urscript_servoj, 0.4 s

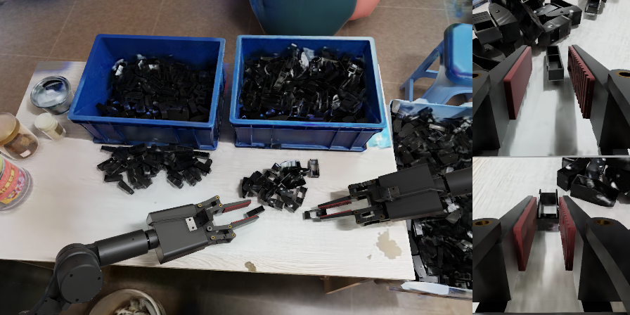R joints -62 89 99 -74 72 85 -78, 465 52 26, -10 86 -50, 99 12 -1, 18. L joints 90 76 -89 -105 -72 45 49, 459 229 24, 40 -80 -44, -89 -45 0, 32. Camera 244 209 754, 43 6 -90, 5 -100 -5
servoj([-1.0898, 1.5475, 1.7271, -1.3000, 1.2555, 1.4838, -1.3664]) # right
rq_move(201) # right
servoj([1.5678, 1.3218, -1.5551, -1.8276, -1.2622, 0.7874, 0.8590]) # left
rq_move(160) # left

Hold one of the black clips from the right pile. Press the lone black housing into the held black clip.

servoj([-1.0932, 1.5519, 1.7243, -1.2981, 1.2549, 1.4785, -1.3737]) # right
rq_move(255) # right
servoj([1.5636, 1.3238, -1.5521, -1.8159, -1.2635, 0.7875, 0.8628]) # left
rq_move(164) # left
